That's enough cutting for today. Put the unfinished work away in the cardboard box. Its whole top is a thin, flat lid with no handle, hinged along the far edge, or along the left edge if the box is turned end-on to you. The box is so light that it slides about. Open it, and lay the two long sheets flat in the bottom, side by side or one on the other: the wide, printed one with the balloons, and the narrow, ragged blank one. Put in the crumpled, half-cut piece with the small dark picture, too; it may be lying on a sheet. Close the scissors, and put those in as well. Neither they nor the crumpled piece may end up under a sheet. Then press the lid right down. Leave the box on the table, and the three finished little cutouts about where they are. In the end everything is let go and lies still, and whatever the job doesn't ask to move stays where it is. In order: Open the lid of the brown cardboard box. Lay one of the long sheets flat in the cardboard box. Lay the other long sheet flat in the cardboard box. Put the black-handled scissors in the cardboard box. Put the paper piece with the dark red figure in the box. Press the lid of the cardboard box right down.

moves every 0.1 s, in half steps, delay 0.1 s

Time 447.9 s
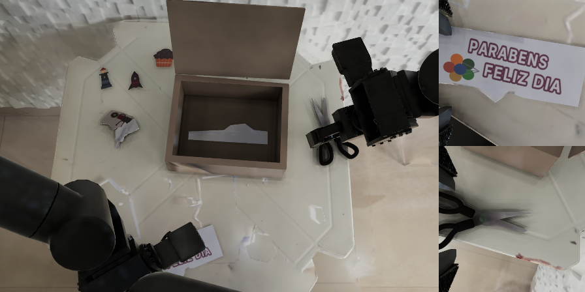C572 R556701321495599516596500529072e611607262 L464713252501600499551499414083e406592277

L504502484497488499500
L503502482497490499500
L506500482497486499500
L507500477496484500500
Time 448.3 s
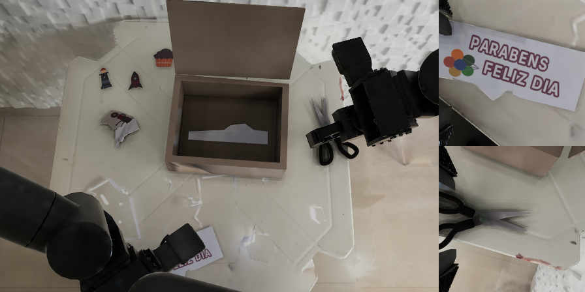C572 R556701321495599516596500529072e611607262 L465713249502600500560499420083e404595276

L507500477496486500500
L506500480497488499500
L504502484497494499500
L501502490
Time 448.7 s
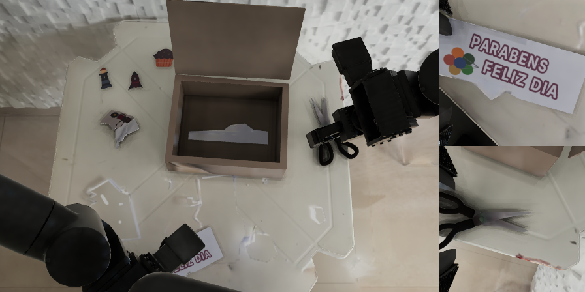C572 R556701321495599516596500529072e611607262 L466713247502600499567498426083e403598276

L500500493
L500500493
L500500493
L500500493
L500500493
L500500496
L500500496
L500500496
L500500496
L500500496
L500500496
L500502496
L500502496
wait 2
L500484496
